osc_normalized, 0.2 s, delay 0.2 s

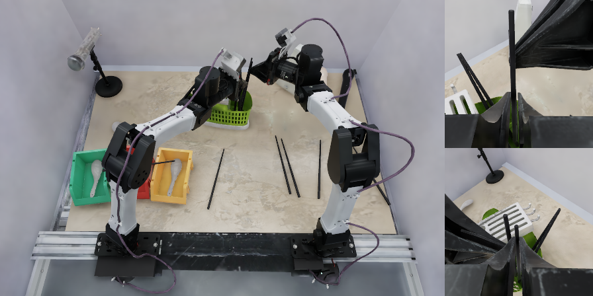R 515 -87 271, 55 83 -10, 79 -55 -27, 5. L 493 -58 232, 72 -68 -15, -68 -73 6, 6. Camera -152 11 975, 47 0 -88, 1 -100 0

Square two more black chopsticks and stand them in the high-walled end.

[-0.023, -0.017, 0.048, 0.000, 0.014, 0.006, 0.50, -0.018, 0.017, 0.047, 0.000, 0.007, -0.001, 0.52]
